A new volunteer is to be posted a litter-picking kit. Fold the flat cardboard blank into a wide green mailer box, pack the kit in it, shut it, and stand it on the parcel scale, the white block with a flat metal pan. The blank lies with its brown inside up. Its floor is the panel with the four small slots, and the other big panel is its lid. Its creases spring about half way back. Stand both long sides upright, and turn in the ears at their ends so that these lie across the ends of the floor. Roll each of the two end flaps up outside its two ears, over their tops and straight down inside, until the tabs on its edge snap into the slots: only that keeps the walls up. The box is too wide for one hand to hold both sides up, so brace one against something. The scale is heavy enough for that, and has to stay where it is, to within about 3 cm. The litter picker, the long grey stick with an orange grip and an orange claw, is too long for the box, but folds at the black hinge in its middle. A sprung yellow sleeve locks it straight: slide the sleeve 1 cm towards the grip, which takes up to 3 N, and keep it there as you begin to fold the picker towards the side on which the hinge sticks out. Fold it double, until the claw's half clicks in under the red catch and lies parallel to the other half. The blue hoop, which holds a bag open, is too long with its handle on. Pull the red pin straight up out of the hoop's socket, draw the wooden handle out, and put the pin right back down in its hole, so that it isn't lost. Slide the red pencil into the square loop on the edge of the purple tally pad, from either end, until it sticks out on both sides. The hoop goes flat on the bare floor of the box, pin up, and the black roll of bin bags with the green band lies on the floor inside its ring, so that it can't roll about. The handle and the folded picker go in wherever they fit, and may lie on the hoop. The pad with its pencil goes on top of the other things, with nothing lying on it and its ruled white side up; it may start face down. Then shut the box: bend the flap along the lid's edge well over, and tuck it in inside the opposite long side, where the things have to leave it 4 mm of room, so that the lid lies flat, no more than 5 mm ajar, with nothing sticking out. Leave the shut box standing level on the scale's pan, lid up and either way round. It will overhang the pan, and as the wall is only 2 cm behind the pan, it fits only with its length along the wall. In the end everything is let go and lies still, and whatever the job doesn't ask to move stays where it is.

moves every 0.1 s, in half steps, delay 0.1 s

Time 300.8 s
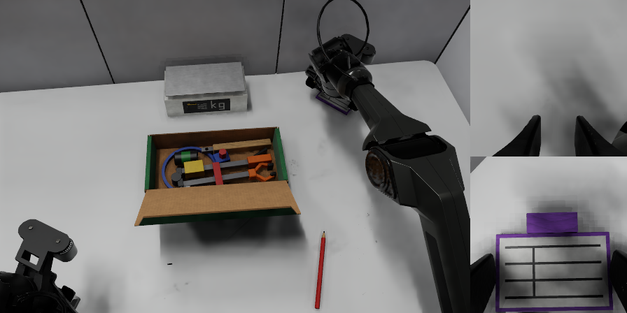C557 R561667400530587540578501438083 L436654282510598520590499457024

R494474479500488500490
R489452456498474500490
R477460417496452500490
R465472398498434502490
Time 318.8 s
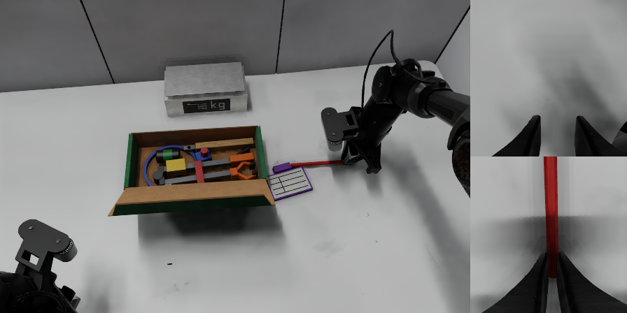C557 R558667355484599498492501600007 L436654282510598520590499457024

R492502503
R494502501
R496502502
hold
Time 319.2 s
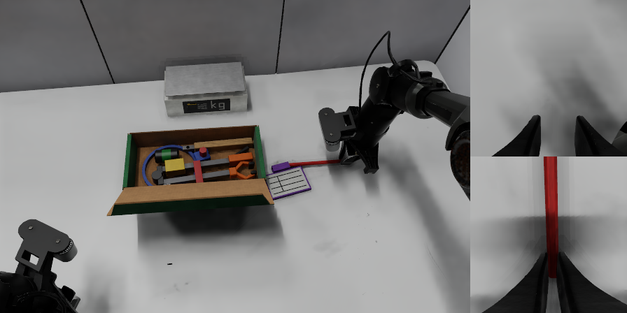C557 R557667355484599499491500600007 L436654282510598520590499457024

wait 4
R504500500
R508500501
R505500507500490500494
R502500514500482500494
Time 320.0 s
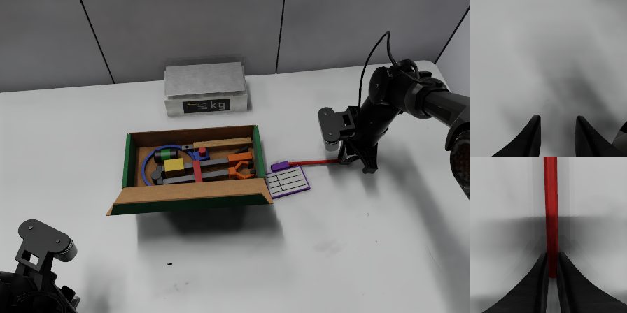C557 R556667355484599499492499600007 L436654282510598520590499457024

R500500522500474500494
R499500524500472500494
R500500520498470498494
R502500516496468498494
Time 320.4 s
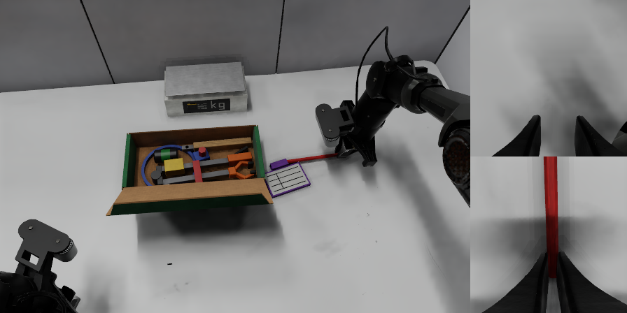C557 R555668360483598500481497598007 L436654282510598520590499457024

R503498508496476498494
R506500501496486498494
R509500495496492498494
R509500495496494498494
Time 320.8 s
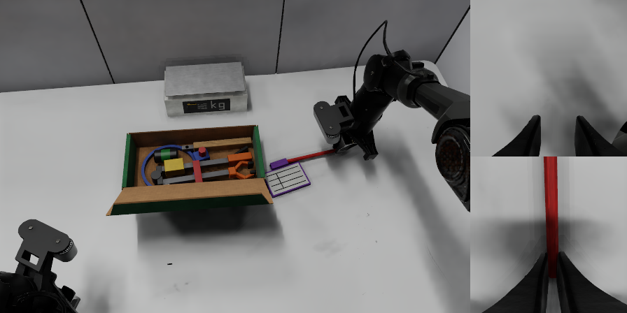C557 R555667362482598498473497596007 L436654282510598520590499457024

R509500495496494498494
R509500495496494498494
R507500495498494498494
R506502497
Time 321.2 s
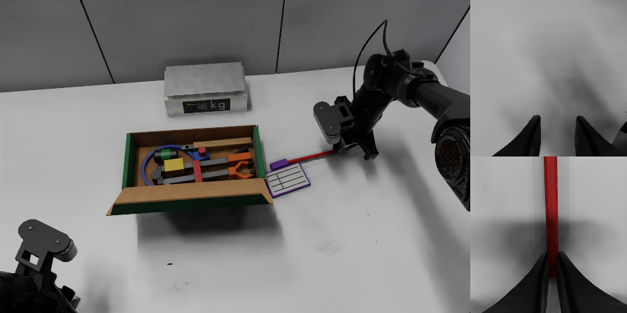C557 R555667362482598497471498596007 L436654282510598520590499457024

R504502498
hold
hold
hold
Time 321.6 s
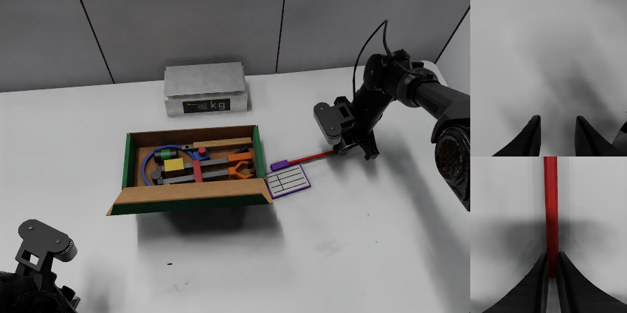C557 R555667362483598497470498595007 L436654282510598520590499457024

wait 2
R500500500
R500500502500496500494
hold
R500500504500494500494
R493498505
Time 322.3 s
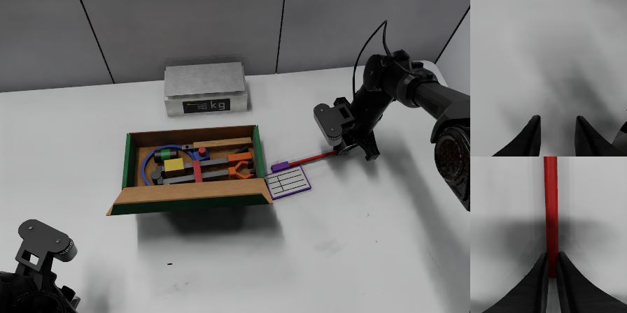C557 R555668362483598496468499595007 L436654282510598520590499457024

R488498503
R484498498
R482498498
R478498496
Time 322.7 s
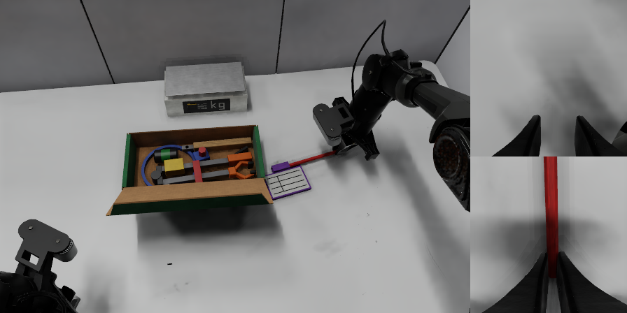C557 R554668362483598495467499594007 L436654282510598520590499457024

R478498496
R484496498
R492494501
R496494504
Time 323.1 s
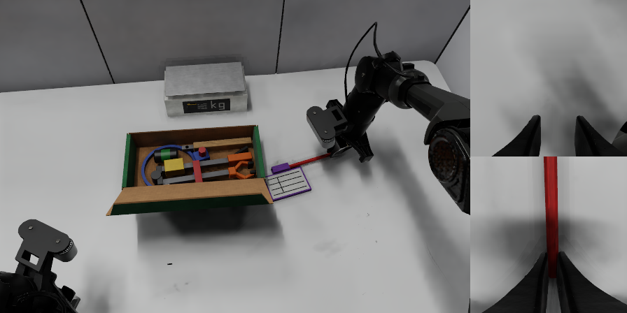C557 R552668360483598494466500594007 L436654282510598520590499457024

R498494504
R498494504
R498494504
R497494506
R497494506
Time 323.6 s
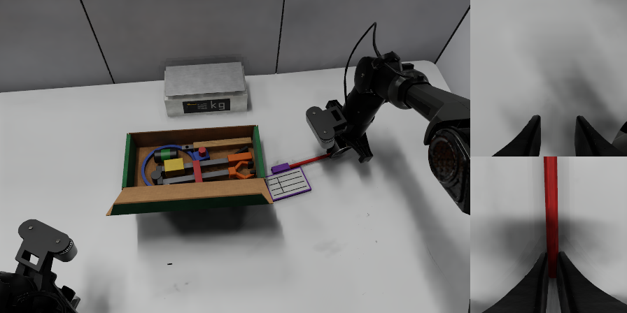C557 R551668360483598494466500594007 L436654282510598520590499457024

R498496504
R498496502
R500498502
hold
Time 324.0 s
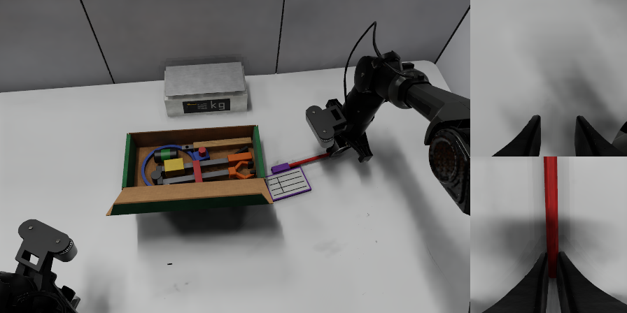C557 R551668360483598495467499594007 L436654282510598520590499457024

hold
R490500497
R483500494
R475500491
R473500491
R473500491
R473500489
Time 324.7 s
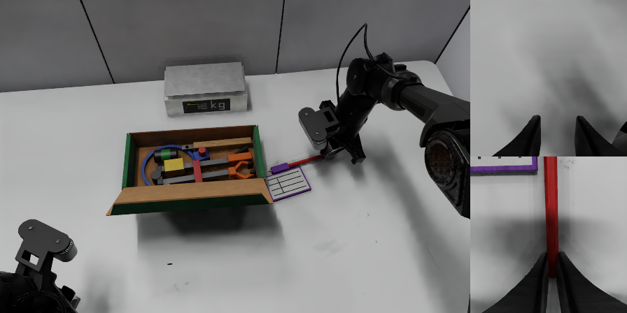C557 R547668359483598495467499594007 L436654282510598520590499457024

R483500492
R490500497
hold
hold
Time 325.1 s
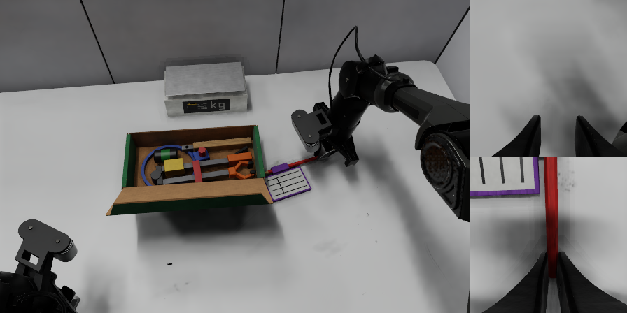C557 R545668358483598495467499594007 L436654282510598520590499457024

hold
R504484500
R508468501
R512450503502500502494
R512438503504500504494
R514432504507500507494
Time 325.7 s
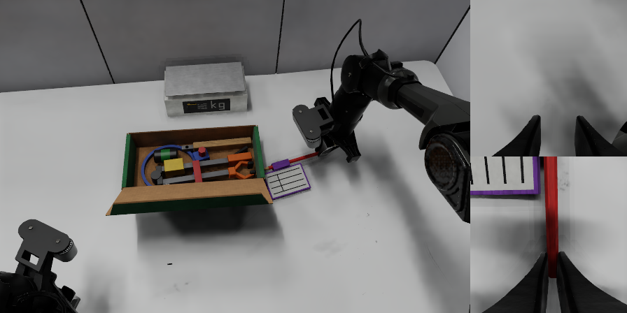C557 R545664359483599496466498594007 L436654282510598520590499457024

R516428504509498509494
R513440495507504511494
R509452487503510510494
R507476475491526507494
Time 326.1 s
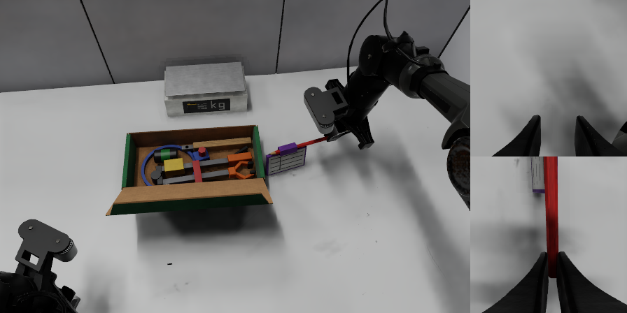C557 R547652360480598503468490594007 L436654282510598520590499457024

R506492466484538502494
R504502462480544502494
R502506462480544500494
R501504472486528498494
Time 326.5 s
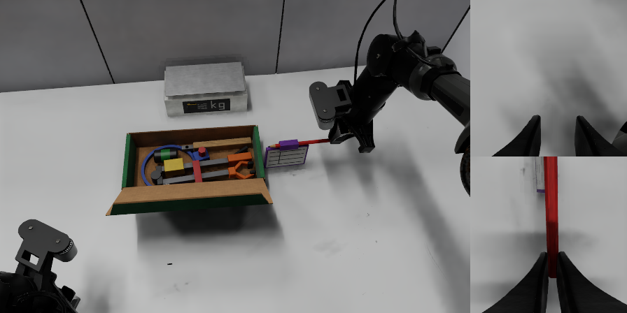C557 R548650356479598502484494599007 L436654282510598520590499457024

R502502480490514499494
R487500487494504499494
R473500489
R461500488
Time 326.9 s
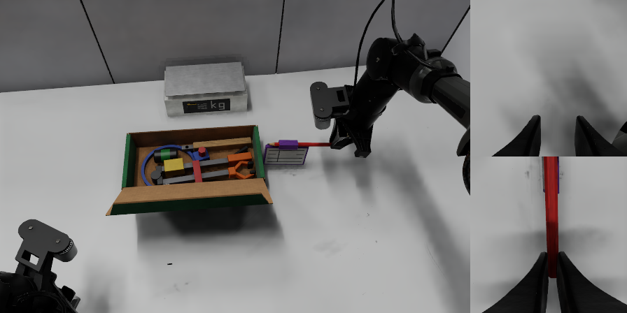C557 R547651354479598500497499600007 L436654282510598520590499457024

R459500489
R458500493
R458498495
R472498499
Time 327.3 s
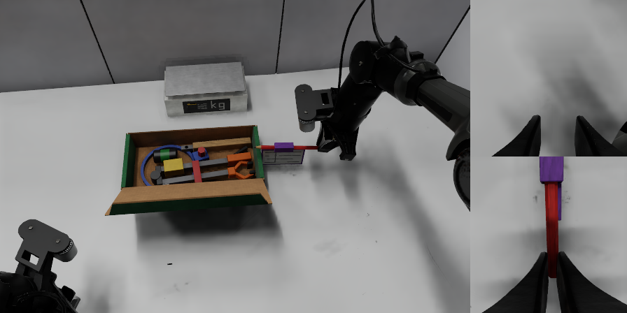C557 R541650352480598500497500600007 L436654282510598520590499457024

R486502500
R496506500
R498506500
R506482501501500506494
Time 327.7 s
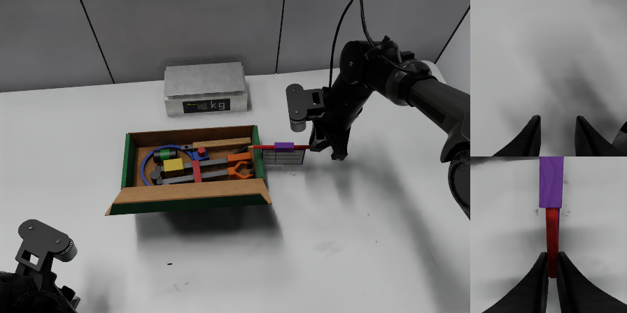C557 R538650352480598500497499600007 L436654282510598520590499457024

R514458502507498513494
R510434501514498520494
R498418496519498526494
R473434489514496522494
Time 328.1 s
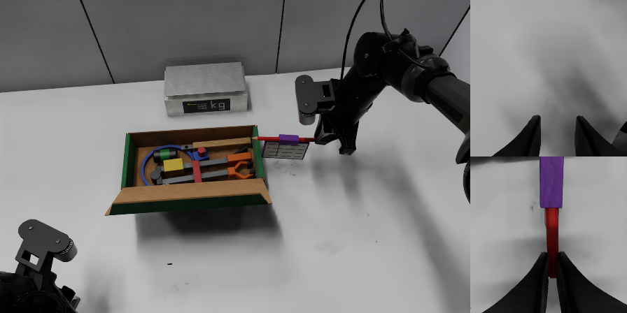C557 R540643352474596505497494600007 L436654282510598520590499457024

R451456485508496515494
R434480479501496508494
R420492473498496504494
R414496474496498502494
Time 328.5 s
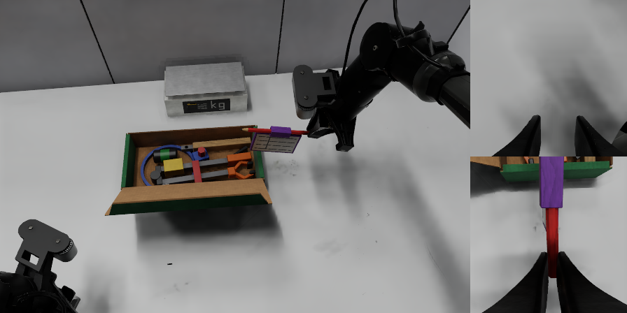C557 R533637350468594507495490599007 L436654282510598520590499457024

R414498476
R418500481496498498494
R420506481
R422508481494498497494
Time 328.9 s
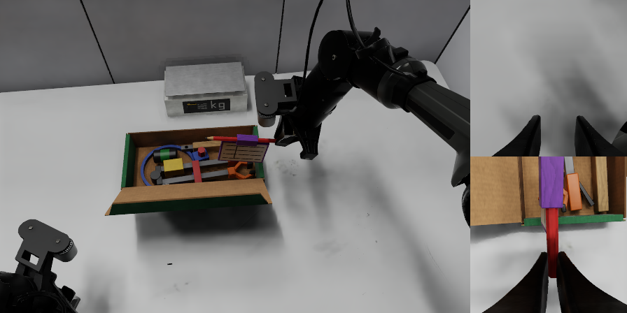C557 R518636345467594505493492599007 L436654282510598520590499457024

R422508477492498497494
R449506484494498497494
R475506489
R494504495
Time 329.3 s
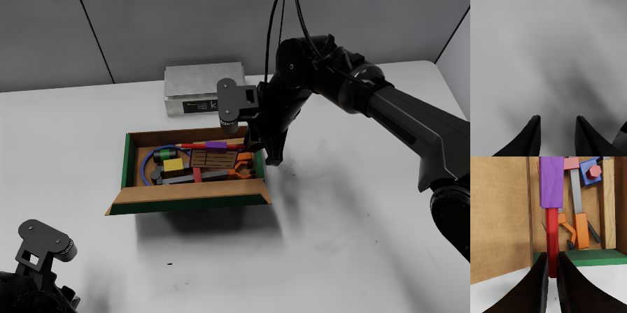C557 R506636342468595504492493599007 L436654282510598520590499457024

R502504500
R502504500
R502504500
hold
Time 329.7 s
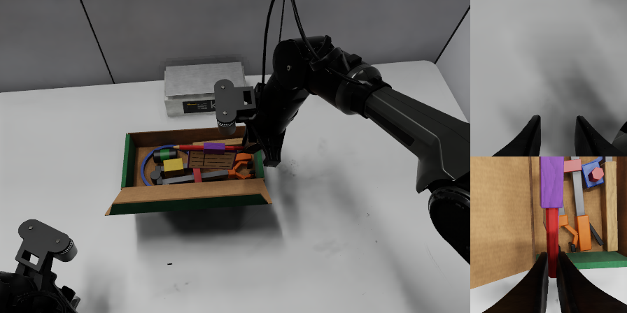C557 R506636342468595503492494599007 L436654282510598520590499457024

hold
hold
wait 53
R500514502498500496494
R500530502499500490494
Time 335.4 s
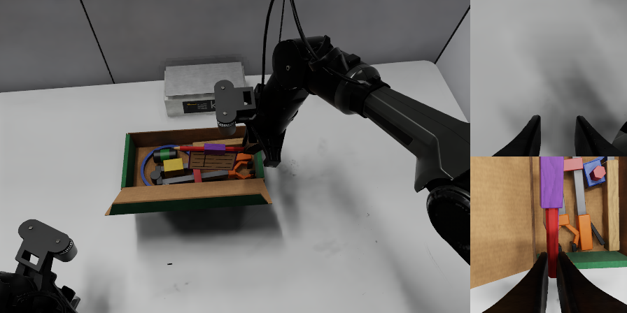C557 R506637342468595503492494599007 L436654282510598520590499457024

R500540500498500486494
R498544500498502486494
R496542498498500486494
R494542499500500486494
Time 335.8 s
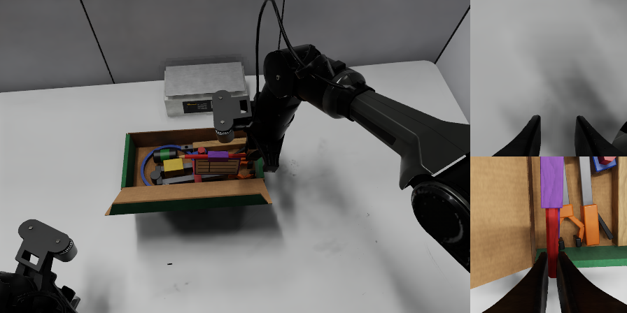C557 R507643342476597501492497600007 L436654282510598520590499457024

R496526500499500492494
R494512499
R493504511504500500494
R494508521504500502494
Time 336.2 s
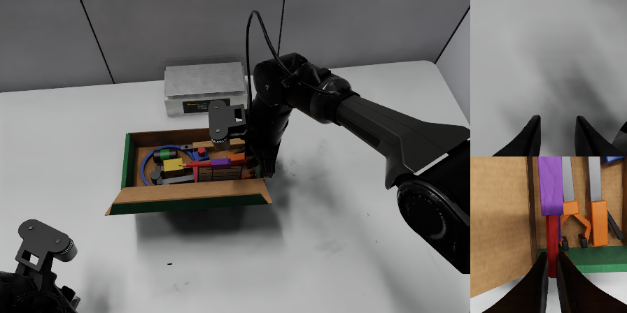C557 R507648342481598500492499600007 L436654282510598520590499457024

R493510529506500503494
R490514533506500505494
R492522535506500503494
R494530534
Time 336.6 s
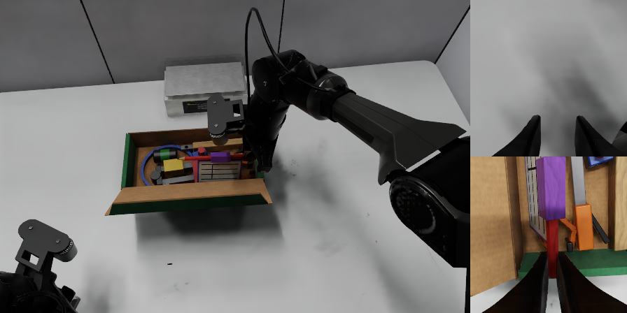C557 R506648346480598502492496600007 L436654282510598520590499457024

R494534534
R495536532
R495534528500498500494
R495530524498498500494
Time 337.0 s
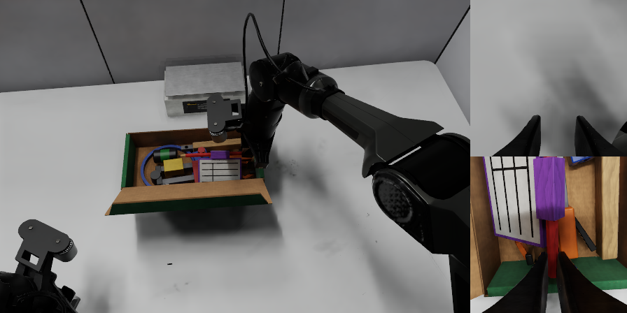C557 R506654352480598502492496600007 L436654282510598520590499457024

R496532520
R496532518496498498494
R497522510
R498508504
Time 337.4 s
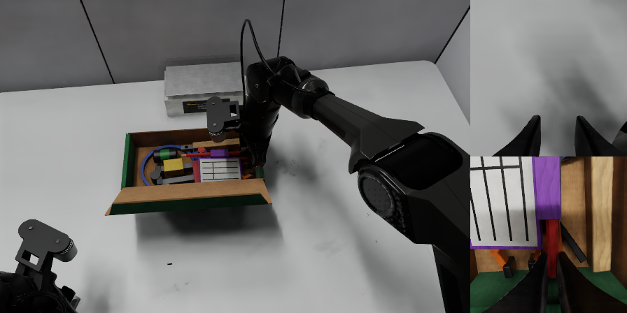C557 R505659355481598502492496600007 L436654282510598520590499457024

hold
hold
hold
hold
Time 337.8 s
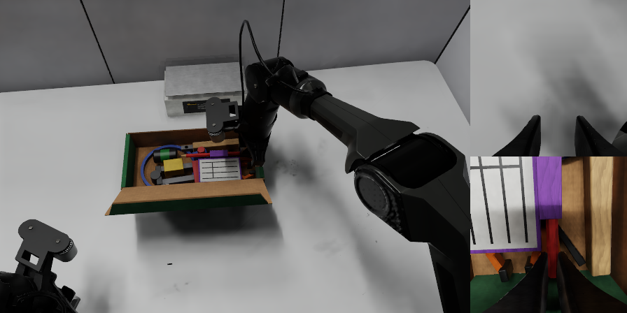C557 R505661356481598501492497600007 L436654282510598520590499457024

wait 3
R500500500500500500514
R500500500500500500514
R500500500500500500510
hold
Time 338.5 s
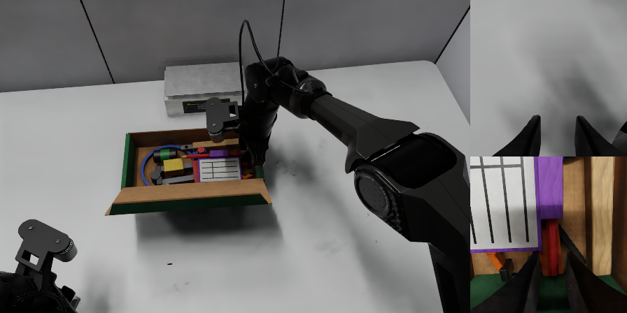C557 R505661356481598501492497600019 L436654282510598520590499457024

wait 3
R502476500504500502500
R506450501508500505500
R510434503510500505500
R511426505511500507500
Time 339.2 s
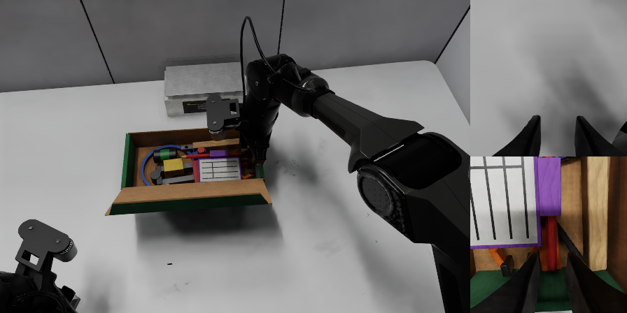C557 R505657356480598503491495600020 L436654282510598520590499457024

R513448507507536511508
R513470509505572513508
R511488513500600516500
R510494523504608519500
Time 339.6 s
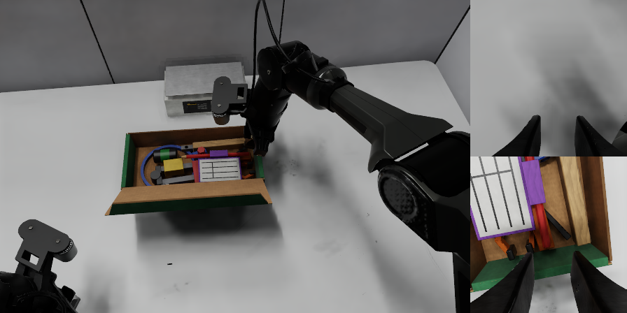C557 R507650356477597508506493600027 L436654282510598520590499457024

R509494527506610519500
R509492529506610519500
R507490529506610519500
R507490527506610519500
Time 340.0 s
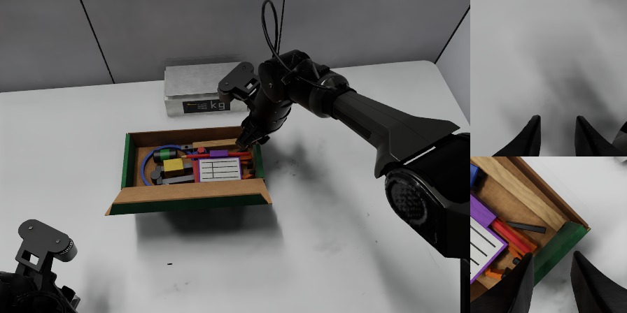C557 R510650360482595524570495571027 L436654282510598520590499457024

R507492525508610519500
R506494523508608519500
R500496520507572513500
R498498514503538506500
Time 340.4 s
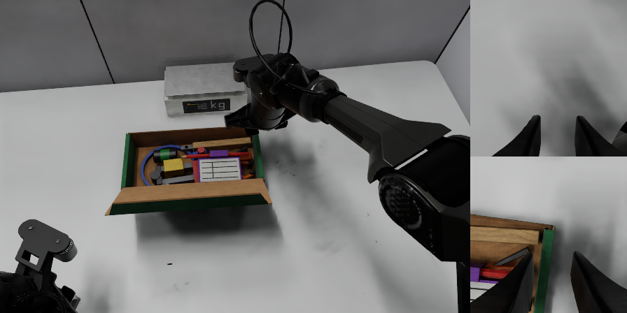C557 R512649364493593535598500519027 L436654282510598520590499457024

R499520506502512500500
R498542502
R496558500
R494566501
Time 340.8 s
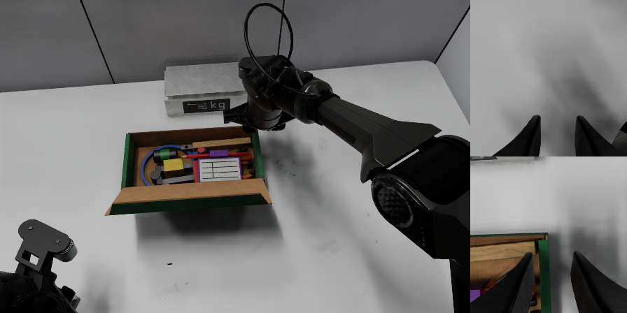C557 R513652365497593536600501508027 L436654282510598520590499457024

R494544501
R492522501
R492506501504498502473
R494502501504498502472
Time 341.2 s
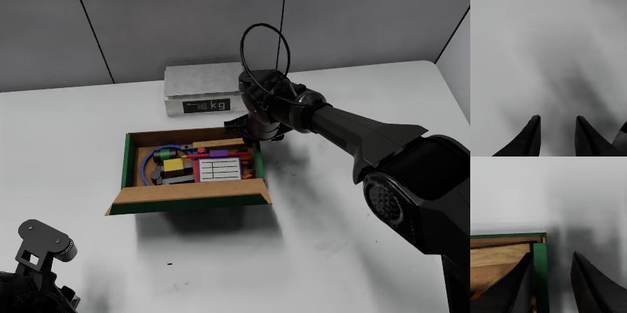C557 R513659365497593536600500508020 L436654282510598520590499457024

R496504502502498502487
R498504500502500500492
R498504500502500500492
R498504500500500500492
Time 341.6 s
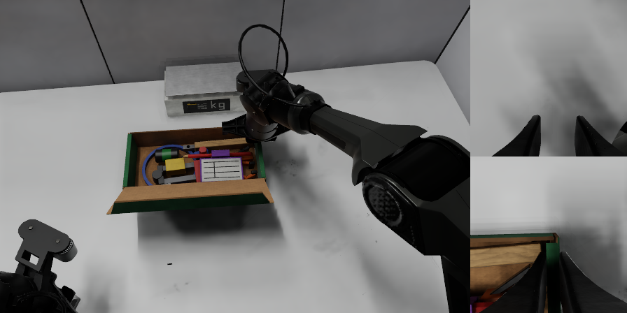C557 R512659365496593536600501508009 L436654282510598520590499457024

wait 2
R500496500
R500490500
R508492481
R516494462
R524496448
